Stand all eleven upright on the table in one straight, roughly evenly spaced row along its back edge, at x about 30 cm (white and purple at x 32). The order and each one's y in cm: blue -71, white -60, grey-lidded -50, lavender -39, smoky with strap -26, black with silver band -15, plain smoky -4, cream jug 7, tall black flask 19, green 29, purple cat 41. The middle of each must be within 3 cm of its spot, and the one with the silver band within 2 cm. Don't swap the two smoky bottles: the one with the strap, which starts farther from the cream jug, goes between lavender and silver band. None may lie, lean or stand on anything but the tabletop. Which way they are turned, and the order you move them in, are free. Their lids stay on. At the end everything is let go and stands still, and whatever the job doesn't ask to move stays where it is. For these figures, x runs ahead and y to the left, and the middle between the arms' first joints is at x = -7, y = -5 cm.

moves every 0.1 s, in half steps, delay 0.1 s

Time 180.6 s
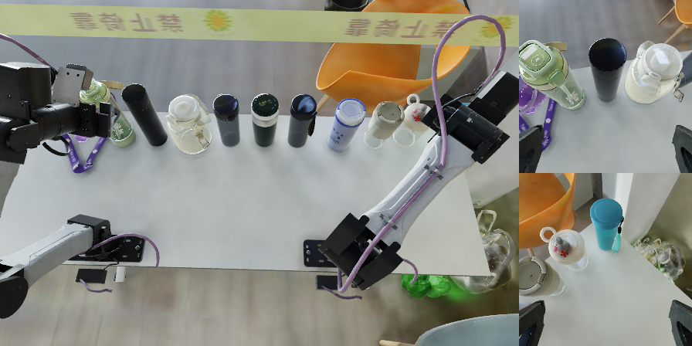C565 R609653344549573547569500428089 L412651357518571568598496479089

done
